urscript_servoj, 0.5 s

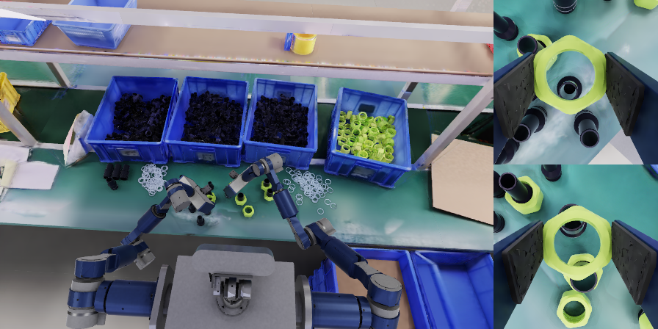R joints -44 111 67 -65 10 91 -16, 512 43 119, 26 31 -91, 76 -65 0, 48. L joints -114 -91 137 -116 -16 108 -10, 443 143 108, 28 -29 -91, -73 -69 -1, 47. Camera -110 -19 1246, 55 1 -84, 5 -100 3
servoj([-0.7763, 1.9291, 1.1713, -1.1284, 0.1822, 1.5813, -0.2797]) # right
rq_move(114) # right
servoj([-1.9922, -1.5938, 2.3849, -2.0271, -0.2866, 1.8904, -0.1751]) # left
rq_move(114) # left

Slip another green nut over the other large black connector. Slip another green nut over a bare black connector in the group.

servoj([-0.7350, 1.9676, 1.1904, -1.0271, 0.1627, 1.5294, -0.2842]) # right
rq_move(131) # right
servoj([-1.9676, -1.5737, 2.3816, -2.0663, -0.2794, 1.8999, -0.1837]) # left
rq_move(131) # left
